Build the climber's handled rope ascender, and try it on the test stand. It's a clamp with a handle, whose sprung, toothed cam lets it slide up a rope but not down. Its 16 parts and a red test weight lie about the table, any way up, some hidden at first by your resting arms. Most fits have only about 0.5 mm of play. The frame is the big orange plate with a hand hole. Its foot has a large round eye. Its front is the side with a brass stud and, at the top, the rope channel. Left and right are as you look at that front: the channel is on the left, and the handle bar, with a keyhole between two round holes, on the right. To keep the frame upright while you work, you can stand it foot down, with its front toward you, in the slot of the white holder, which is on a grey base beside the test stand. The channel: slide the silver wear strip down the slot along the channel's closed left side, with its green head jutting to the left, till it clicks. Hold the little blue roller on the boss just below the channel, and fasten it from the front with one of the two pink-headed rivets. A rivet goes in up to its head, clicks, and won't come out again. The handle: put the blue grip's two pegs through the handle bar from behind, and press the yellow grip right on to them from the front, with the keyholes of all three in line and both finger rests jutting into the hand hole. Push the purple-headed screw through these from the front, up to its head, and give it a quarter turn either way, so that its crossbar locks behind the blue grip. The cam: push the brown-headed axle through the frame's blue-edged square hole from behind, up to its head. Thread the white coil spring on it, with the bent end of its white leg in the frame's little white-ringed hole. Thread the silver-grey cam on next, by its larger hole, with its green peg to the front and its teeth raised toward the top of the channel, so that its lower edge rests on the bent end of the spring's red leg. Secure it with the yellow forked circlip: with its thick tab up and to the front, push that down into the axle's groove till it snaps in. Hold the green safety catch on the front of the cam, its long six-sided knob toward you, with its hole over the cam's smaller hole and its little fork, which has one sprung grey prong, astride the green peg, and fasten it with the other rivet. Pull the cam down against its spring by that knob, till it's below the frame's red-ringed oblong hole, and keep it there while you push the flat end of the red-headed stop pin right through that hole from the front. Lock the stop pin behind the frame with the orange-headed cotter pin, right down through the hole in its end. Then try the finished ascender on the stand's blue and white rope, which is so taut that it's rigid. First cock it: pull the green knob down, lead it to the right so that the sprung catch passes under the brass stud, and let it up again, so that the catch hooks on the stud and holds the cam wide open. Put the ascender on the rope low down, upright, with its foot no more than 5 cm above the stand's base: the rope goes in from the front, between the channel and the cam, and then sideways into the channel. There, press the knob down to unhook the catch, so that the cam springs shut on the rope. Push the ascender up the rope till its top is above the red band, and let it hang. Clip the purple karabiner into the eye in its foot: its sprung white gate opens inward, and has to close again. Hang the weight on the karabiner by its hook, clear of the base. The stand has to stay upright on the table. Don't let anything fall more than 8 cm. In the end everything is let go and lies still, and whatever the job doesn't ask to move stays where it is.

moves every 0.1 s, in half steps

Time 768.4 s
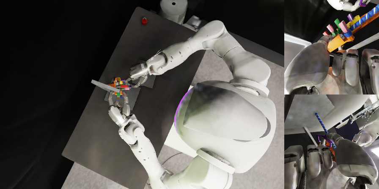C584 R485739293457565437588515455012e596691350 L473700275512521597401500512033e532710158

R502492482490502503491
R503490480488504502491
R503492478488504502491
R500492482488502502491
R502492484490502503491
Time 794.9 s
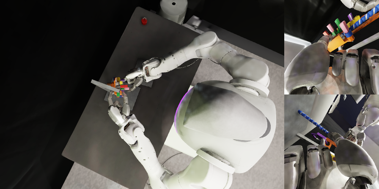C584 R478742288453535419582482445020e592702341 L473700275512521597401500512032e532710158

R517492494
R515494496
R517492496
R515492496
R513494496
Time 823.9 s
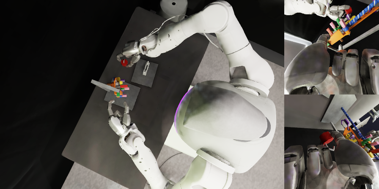C584 R477733328460583460576505435038e576645345 L474700263512521597401500512049e535703147

R482514484500494500490
R484512486500494500490
R484514484500494502490e488522496
R482514484500494502490
R484516484500494500490
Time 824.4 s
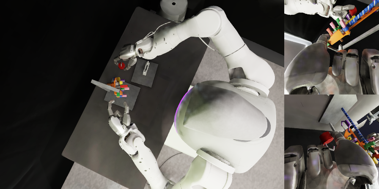C584 R472737324462583458579506439038e571651343 L474700263512521597401500512049e535703147

R482514484500492500490
R482516484500492500490
R482514484500494500490
R486514486500494500490
R489508490
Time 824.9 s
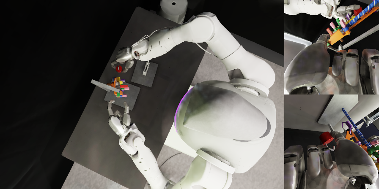C584 R468740321465583456583506444038e567655340 L474700263512521597401500512049e535703147

R491508491500496500490
R489508489
R489508489500496500490
R489508490
R491508491500496500490
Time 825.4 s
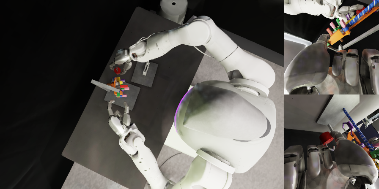C584 R465743318466583455585506447038e565658338 L474700263512521597401500512049e535703147

R491506491
R493504493
R493504493500496502490
R493504495
R495504493
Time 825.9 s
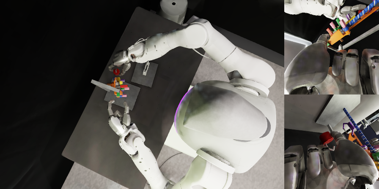C584 R463744317467583454586506449038e563660336 L474700263512521597401500512049e535703147

R495504493
R495504495500498500490
R495504495
R495502495
R495502495500498500490
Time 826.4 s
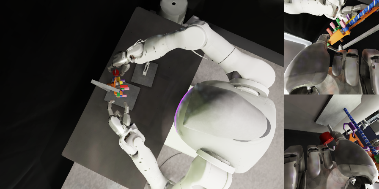C584 R462745316467583454586506450038e562662335 L474700263512521597401500512049e535703147

R495504495
R497504494498498500490
R497502494
R495502495500498500490
R495502495
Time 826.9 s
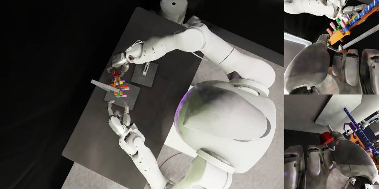C584 R461746315468583453587506451038e561663334 L474700263512521597401500512049e535703147

R496502497
hold
hold
hold
R503506490
R506516483
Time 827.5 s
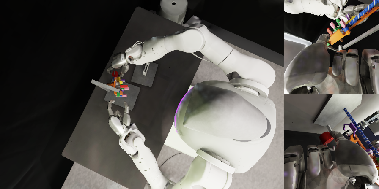C584 R461747314468583453587506451038e561664333 L474700263512521597401500512049e535703147

R505520478
R505518480
R507518481500498502490
R507518481
R507518479
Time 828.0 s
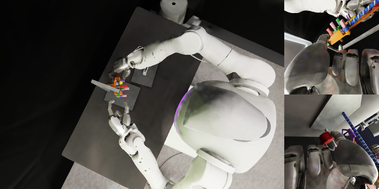C584 R462752308468582453588506452038e560667332 L474700263512521597401500512049e535703147

R504518482
R503512490
R503510490
R504512486
R504512486
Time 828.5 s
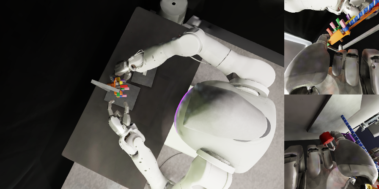C584 R463755305468582453588506452038e559668331 L474700263512521597401500512049e535703147

R504512488
R504512488
R503510490
R501506492
R501504492
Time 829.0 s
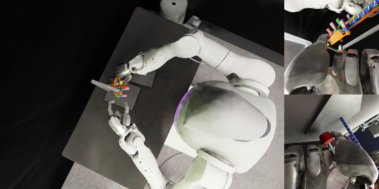C584 R464758302468582453588506452038e559670329 L474700263512521597401500512049e535703147

R501502490
R503502490
R501502492
R501502494
R501502494
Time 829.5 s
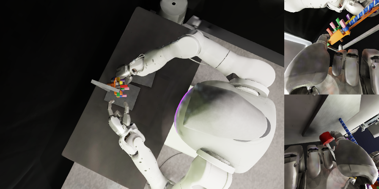C584 R465759299468582453588506452038e558670329 L474700263512521597401500512049e535703147

R501502494
R501502494
R501502494
R501502494e505506507
R501502494e505506507
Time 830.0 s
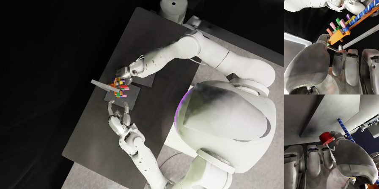C584 R465759297468582453588506452038e558670329 L474700263512521597401500512049e535703147

R503502494
R503500494
R501500494
hold
hold
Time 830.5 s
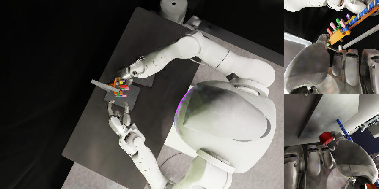C584 R465759296468582453588506452038e558670329 L474700263512521597401500512049e535703147

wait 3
R500500498
R499500494
R499500494502500500490
R499500494
R499500494
R499500492
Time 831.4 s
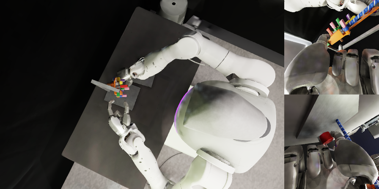C584 R465760294468583454588507452038e558670328 L474700263512521597401500512049e535703147

R501500492
R501500494
R501500494
R501500494
R501500494
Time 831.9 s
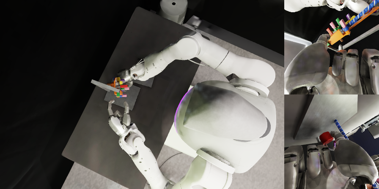C584 R466760293468583453588507452038e558670328 L474700263512521597401500512049e535703147

R501500494
R501500492
R501498494
R501500494e505506507
R501500494e505508507
